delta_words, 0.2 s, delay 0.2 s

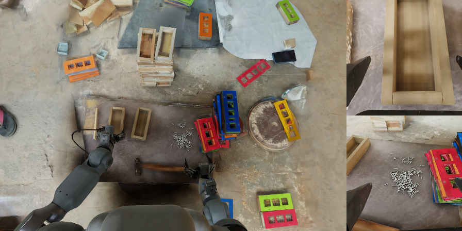R 208 1189 179, -14 57 81, 98 -1 18, 101. L -211 1340 347, 3 75 66, 100 1 -7, 100. Camera 1387, 8 95 31, 100 -8 0

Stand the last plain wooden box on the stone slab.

L left 3 up 78 near 44 tipaway 1 tipright 1 open 1
